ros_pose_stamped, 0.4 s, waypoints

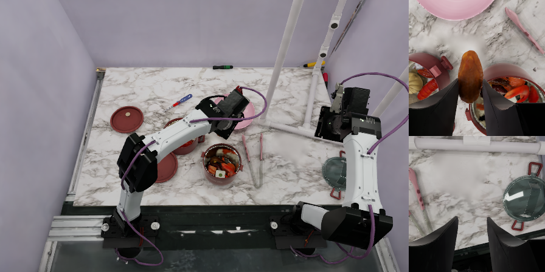R 259 -370 222, 54 -14 -83, -25 -97 1, 39. L 318 -32 155, 49 -23 -84, -59 -80 -12, 30. Camera -169 51 972, 49 -2 -87, -1 -100 1
right_pose: {position: {x: 0.2590, y: -0.3697, z: 0.2223}, orientation: {x: 0.949, y: -0.118, z: 0.289, w: 0.039}}
right_gripper: {position: 0.0394}
left_pose: {position: {x: 0.3179, y: -0.0321, z: 0.1549}, orientation: {x: 0.906, y: -0.315, z: 0.281, w: 0.029}}
left_gripper: {position: 0.0302}

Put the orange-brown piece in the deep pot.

right_pose: {position: {x: 0.2588, y: -0.3696, z: 0.2223}, orientation: {x: 0.949, y: -0.118, z: 0.289, w: 0.039}}
right_gripper: {position: 0.0381}
left_pose: {position: {x: 0.2469, y: -0.0082, z: 0.1640}, orientation: {x: 0.935, y: -0.200, z: 0.292, w: -0.006}}
left_gripper: {position: 0.0236}
